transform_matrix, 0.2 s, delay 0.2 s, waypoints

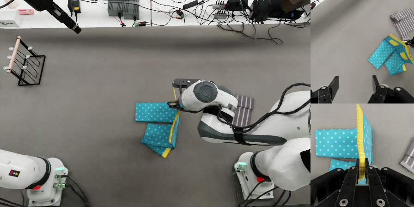R 270 -139 202, 24 10 -96, 0 -100 -10, 12. L 451 264 542, 7 -36 -93, -74 -64 19, 63. Camera -66 -7 1043, 39 -2 -92, -3 -100 1
right matrix: 0.970 0.004 0.245 0.270 -0.021 -0.995 0.097 -0.139 0.244 -0.099 -0.965 0.202; gripper: 0.012
left matrix: 0.666 -0.742 0.073 0.451 -0.677 -0.644 -0.356 0.264 0.312 0.188 -0.931 0.542; gripper: 0.063

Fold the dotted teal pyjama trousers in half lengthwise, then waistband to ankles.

right matrix: 0.970 0.002 0.244 0.273 -0.023 -0.995 0.100 -0.134 0.243 -0.102 -0.965 0.209; gripper: 0.000
left matrix: 0.668 -0.739 0.082 0.448 -0.671 -0.647 -0.363 0.260 0.322 0.188 -0.928 0.542
